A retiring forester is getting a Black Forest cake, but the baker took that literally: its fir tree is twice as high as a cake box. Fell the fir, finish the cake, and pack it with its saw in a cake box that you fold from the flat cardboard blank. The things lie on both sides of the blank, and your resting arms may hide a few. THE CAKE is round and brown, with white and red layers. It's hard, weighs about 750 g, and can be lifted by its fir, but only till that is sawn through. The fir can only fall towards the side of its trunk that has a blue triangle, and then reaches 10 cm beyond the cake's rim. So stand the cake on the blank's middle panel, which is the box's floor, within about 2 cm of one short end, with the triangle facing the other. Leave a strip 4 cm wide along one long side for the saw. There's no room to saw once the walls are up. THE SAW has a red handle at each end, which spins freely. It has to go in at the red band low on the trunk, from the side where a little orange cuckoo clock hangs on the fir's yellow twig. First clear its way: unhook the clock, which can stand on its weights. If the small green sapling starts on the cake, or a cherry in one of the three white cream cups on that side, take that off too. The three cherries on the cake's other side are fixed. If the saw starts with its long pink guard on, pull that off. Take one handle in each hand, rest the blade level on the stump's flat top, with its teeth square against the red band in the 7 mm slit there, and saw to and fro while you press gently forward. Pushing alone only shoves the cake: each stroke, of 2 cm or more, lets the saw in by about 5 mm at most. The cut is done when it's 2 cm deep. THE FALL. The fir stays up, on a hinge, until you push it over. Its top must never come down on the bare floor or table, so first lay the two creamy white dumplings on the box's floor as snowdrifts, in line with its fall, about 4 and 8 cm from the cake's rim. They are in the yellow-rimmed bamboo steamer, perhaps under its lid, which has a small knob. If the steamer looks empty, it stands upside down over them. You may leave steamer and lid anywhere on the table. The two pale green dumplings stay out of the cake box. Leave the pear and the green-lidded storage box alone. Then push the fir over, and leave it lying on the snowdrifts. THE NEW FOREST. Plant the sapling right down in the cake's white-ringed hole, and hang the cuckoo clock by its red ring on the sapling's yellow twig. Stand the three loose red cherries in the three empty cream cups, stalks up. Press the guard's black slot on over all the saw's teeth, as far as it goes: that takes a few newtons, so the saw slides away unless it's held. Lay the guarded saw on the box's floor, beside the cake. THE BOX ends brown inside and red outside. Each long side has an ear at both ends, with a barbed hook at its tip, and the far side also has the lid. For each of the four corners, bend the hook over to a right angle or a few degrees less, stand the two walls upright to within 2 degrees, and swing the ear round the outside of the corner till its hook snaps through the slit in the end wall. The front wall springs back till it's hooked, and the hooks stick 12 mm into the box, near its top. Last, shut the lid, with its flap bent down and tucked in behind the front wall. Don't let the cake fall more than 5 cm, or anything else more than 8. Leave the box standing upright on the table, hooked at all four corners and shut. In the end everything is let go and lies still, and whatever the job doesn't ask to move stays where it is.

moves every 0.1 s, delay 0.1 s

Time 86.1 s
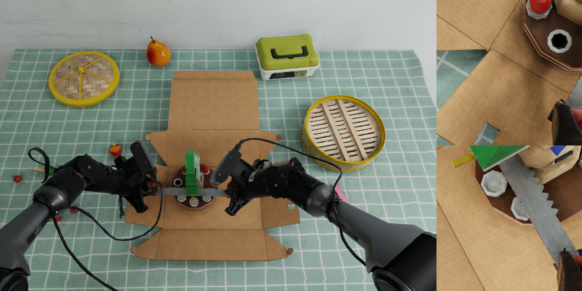C562 R510697325459588523551501586017 L462697327544587522548499412017

R505501507 L506500502
R513501507 L514500503
R519501508 L519500504
R518500507 L518499506
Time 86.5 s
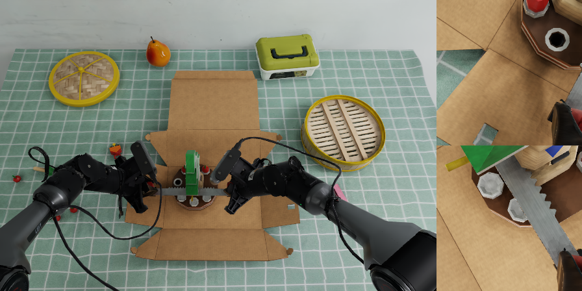C562 R511697327459588523552502585017 L464697327544587521546498411017

R515500504 L515499505
R505500501 L504499504
R496499501 L495499505
R487499502 L487499507
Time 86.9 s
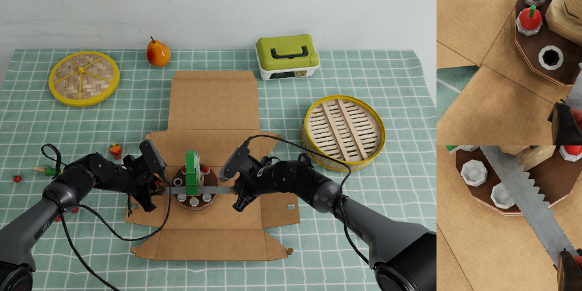C562 R515698328459588524553502585017 L467697328544587521546498411017

R482498505 L482499507
R482498506 L482499506
R486499506 L485500504
R496500505 L496500502
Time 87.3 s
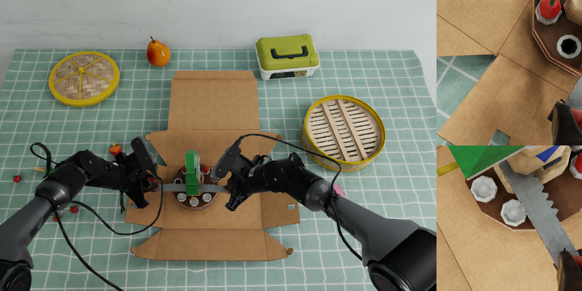C562 R510697328459588524551501586017 L462697330544587523548499412017

R505501505 L506500501
R514501505 L514500501
R520501506 L519500502
R519500504 L518499503
